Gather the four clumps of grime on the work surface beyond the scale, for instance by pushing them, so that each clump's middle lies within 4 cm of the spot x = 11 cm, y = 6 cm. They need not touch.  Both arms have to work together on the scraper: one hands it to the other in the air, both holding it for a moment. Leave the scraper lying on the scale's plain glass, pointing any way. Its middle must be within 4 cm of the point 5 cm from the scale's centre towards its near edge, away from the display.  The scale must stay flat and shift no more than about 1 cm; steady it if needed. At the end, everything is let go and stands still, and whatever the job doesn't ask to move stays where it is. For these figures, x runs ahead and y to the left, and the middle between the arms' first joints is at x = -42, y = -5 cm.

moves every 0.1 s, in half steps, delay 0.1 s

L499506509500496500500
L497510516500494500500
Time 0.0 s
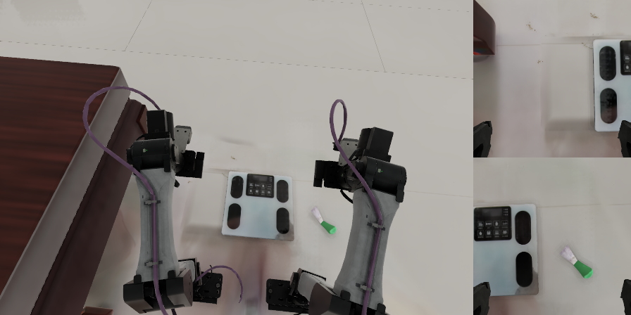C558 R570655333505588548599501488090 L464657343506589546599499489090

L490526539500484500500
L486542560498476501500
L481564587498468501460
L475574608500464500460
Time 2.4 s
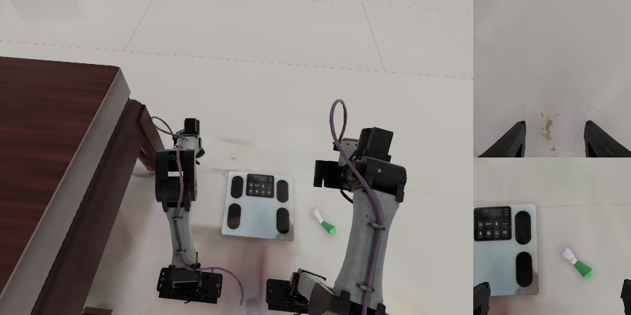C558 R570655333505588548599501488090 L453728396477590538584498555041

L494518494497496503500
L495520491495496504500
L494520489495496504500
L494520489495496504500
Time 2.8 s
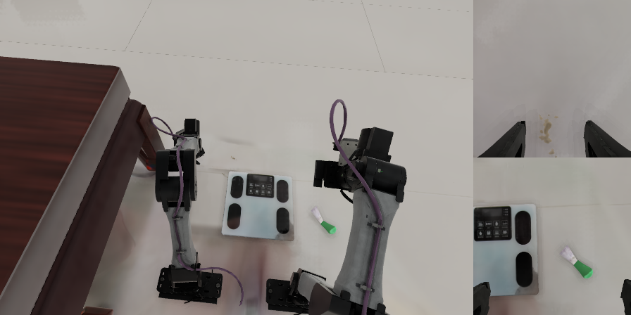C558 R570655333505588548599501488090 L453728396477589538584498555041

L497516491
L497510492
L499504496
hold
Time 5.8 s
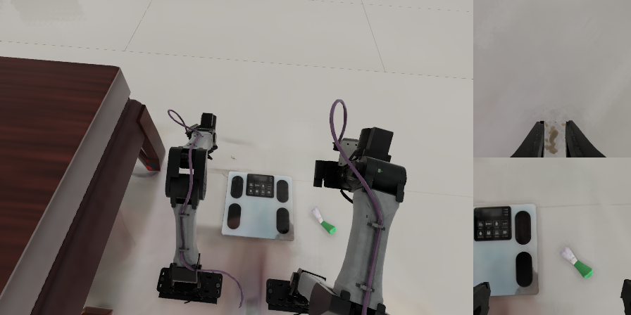C558 R570655333505588548599501488090 L472725404477589540585498553014

L603504529492492503500
L589508525492492503500
L575510521494492502500
L544514511494492502500
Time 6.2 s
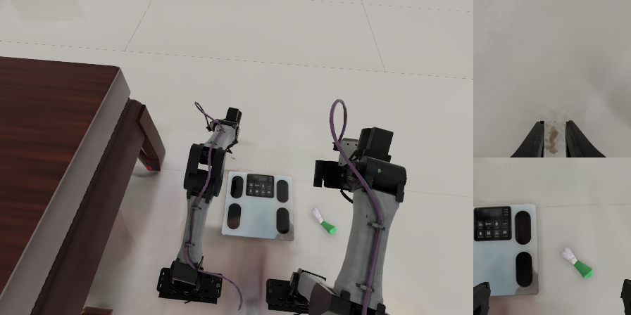C558 R570655333505588548599501488090 L491727410477589539585499553014

L518516502496492501500
L495512497497492503500
L489506499499494503500
L492500503
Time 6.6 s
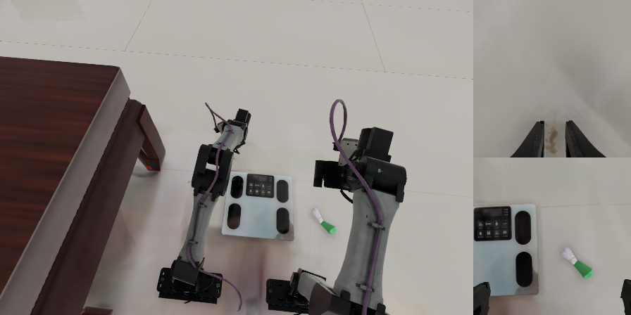C558 R570655333505588548599501488090 L494731410476590537584500555014

L492500503
L494500502
L495500504
L494500502
L494500502
L495500504
L494500502
L494500502
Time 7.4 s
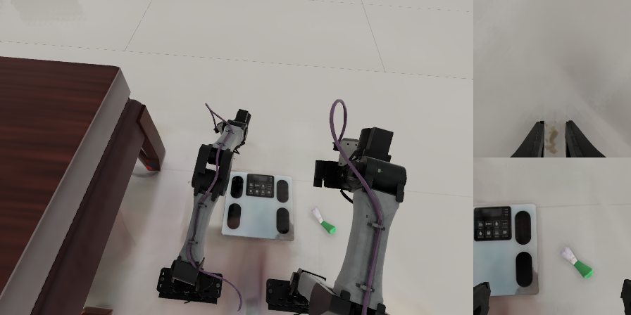C558 R570655333505588548599501488090 L493731410476590537583500555014

L494500502
L496498501
hold
hold
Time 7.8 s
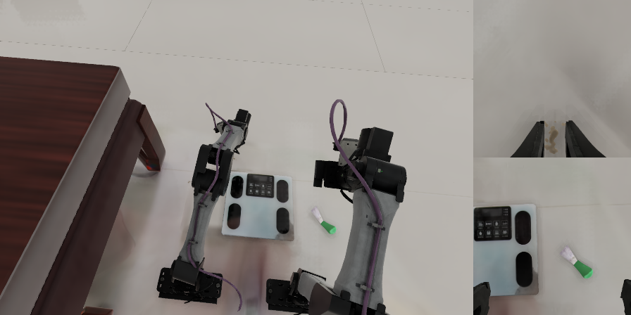C558 R570655333505588548599501488090 L493731411475590537583500555014

hold
hold
L497498499498500501514
L500496500498500501509
L500490500
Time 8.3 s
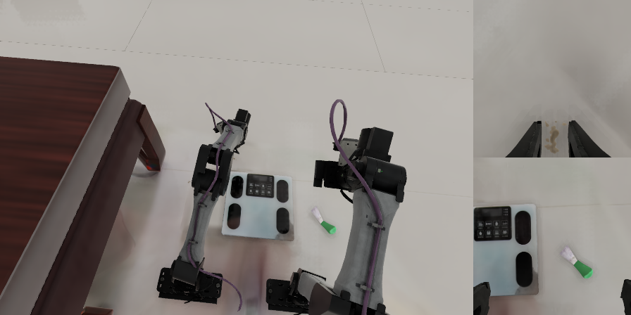C558 R570655333505588548599501488090 L493731410475590536583501556025

L503484501
L503454501
L503424503
L526426466504480499508
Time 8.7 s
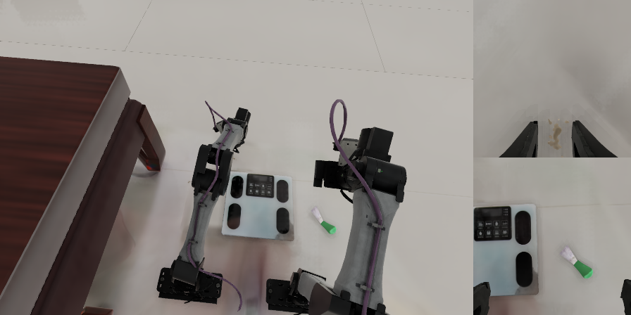C558 R570655333505588548599501488090 L493728411474590535583502556024

L551438426504458499508
L555478407502442499505
L564502409504438499500
L536512439506452500500
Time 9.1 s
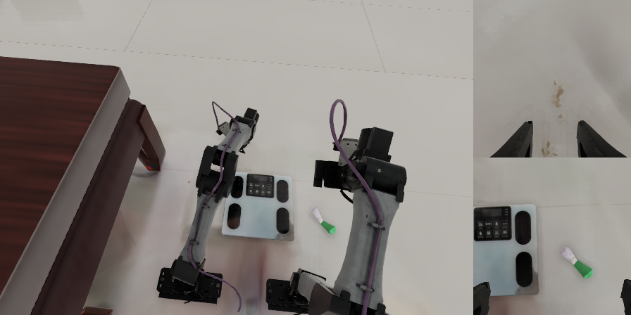C558 R570655333505588548599501488090 L501726401468590529570502571031

L507520464504468501500
L485524482501480504500
L485524486499488504500
L491516492501494504500
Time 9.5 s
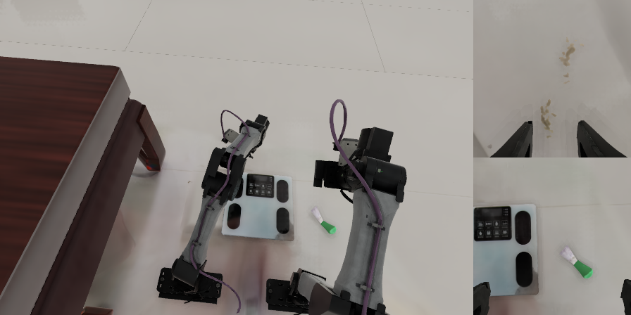C558 R570655333505588548599501488090 L503728398465590526560500580031

L496510493
L496508493
L496504495
L496504495
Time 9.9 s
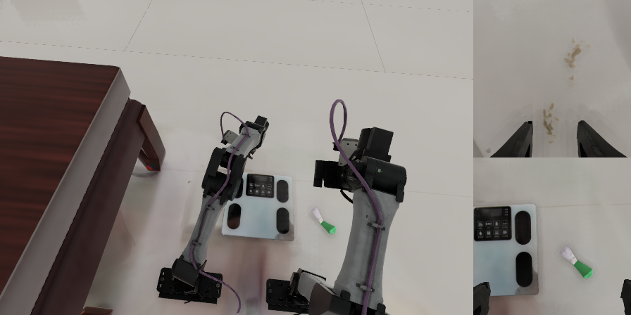C558 R570655333505588548599501488090 L502729397464590526559500581031

L496504495
L498502494
hold
L502494499
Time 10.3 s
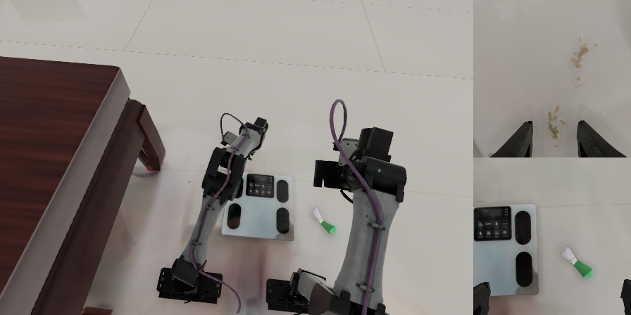C558 R570655333505588548599501488090 L502730396463589525559502581031

L503492503
L503492503
L504492501
L504492501
L504492501
L503492501
L501492502
L501492502
L503492501
L503492501
L501492502
L501492502
L501492502
L501494502
L501494502
L501494502
hold
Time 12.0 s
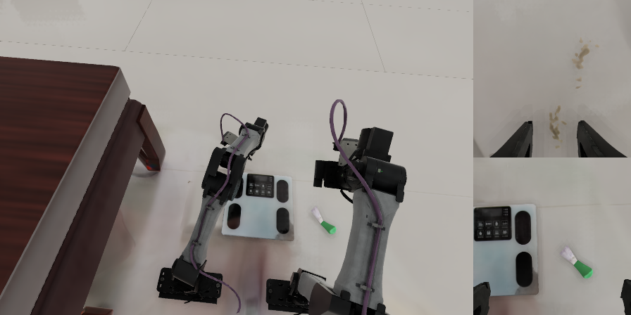C558 R570655333505588548599501488090 L502730397463589526559501581031

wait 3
L501508504
L499518509497500499500
L499526504495500497500
L501536497491502499500
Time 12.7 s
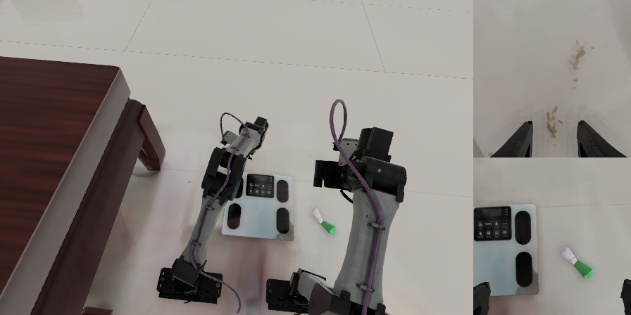C558 R570655333505588548599501488090 L502729398464589527559500581031

L499554484485502499500
L499564477483502499500
L499572473478502499500
L498580469477502499500
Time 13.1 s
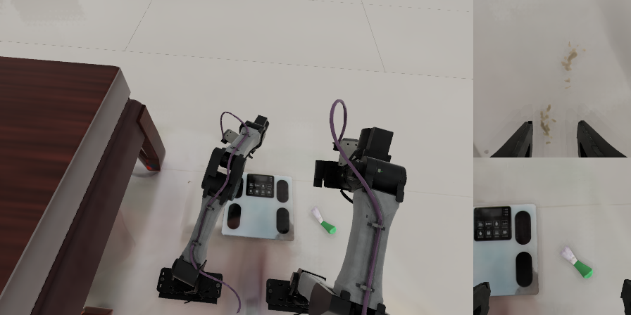C558 R570655333505588548599501488090 L503728398464589527559499581031

L496580470477502499478
L497572473480502498478
L497558478483502499488
L495554480485502501500
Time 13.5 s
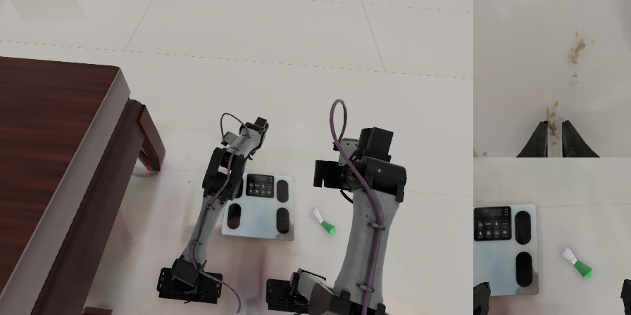C558 R570655333505588548599501488090 L503731397465590525559501581009

L494512494494500502500
L491472505503500503500
L492462526503510503500
L493452549503522503500
L494480557503530501500
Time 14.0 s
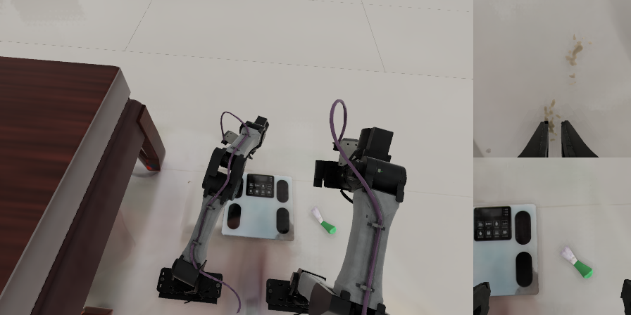C558 R570655333505588548599501488090 L504726400466590528562499579009

L490528546497532503500
L485564518489524506500
L493570504489516504500
L497572497489510504500
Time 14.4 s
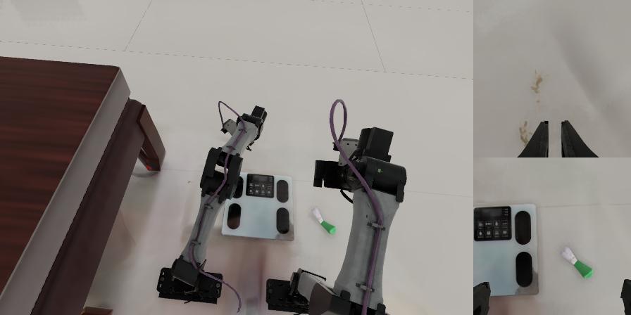C558 R570655333505588548599501488090 L502722406468588535570497571009

L498572494488506502500
L498568494490504501500
L497568492488504502500
L497568491488504502500
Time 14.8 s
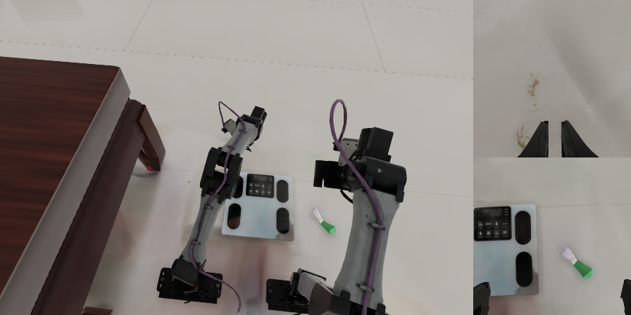C558 R570655333505588548599501488090 L502722407469588535571497570009

L497566491488504502500
L497566491488502502500
L496560489488502502500
L497540492491502499500
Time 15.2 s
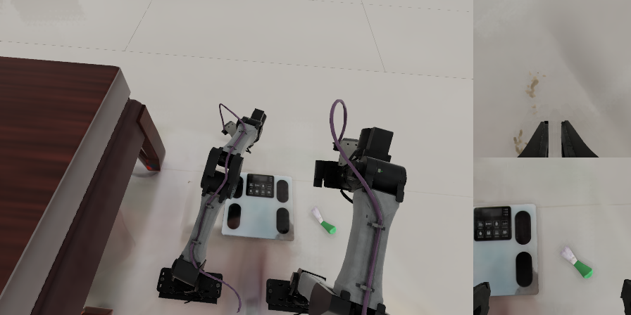C558 R570655333505588548599501488090 L502727406468589533572500570009

L497514497
L499498503
hold
hold
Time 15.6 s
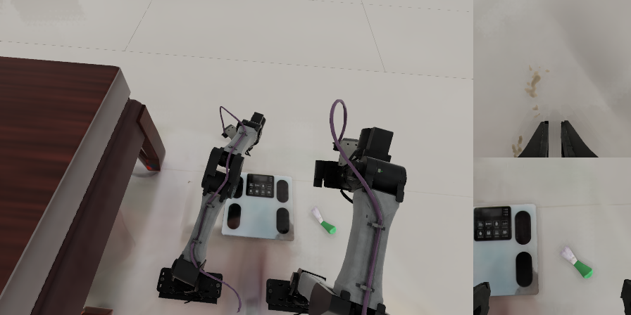C558 R570655333505588548599501488090 L502731405468589531573502569008

hold
L499488503502498499509
L497478505504498499509
L494458508508498499505
L495440510513498500500
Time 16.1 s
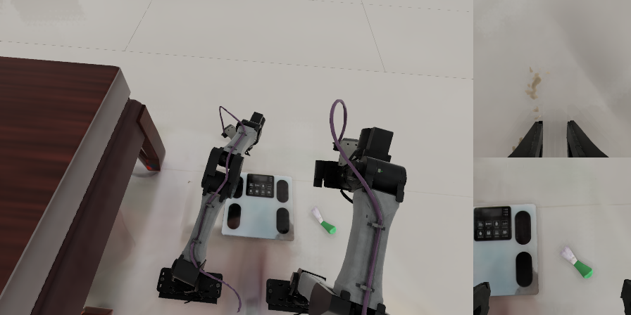C558 R570655333505588548599501488090 L502731406468589531572502569016

L495402510511498501500
L494368508511498501500
L494354508513508500500
L495364504513520502500
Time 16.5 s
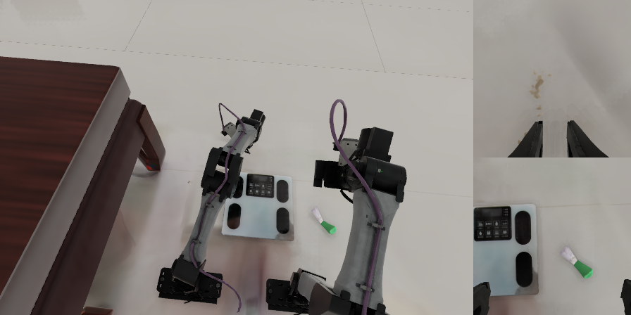C558 R570655333505588548599501488090 L502723407469589533573500569016

L491378486509544503539
L491390480508564504539
L497398478507578502521
L502394487515586499500
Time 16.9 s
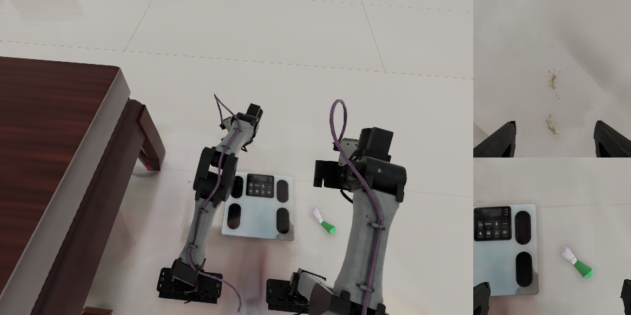C558 R570655333505588548599501488090 L499714401474590536585504553055

L508400485516590497500
L509408478516592497500
L516424478513594496500
L519442475511594494500
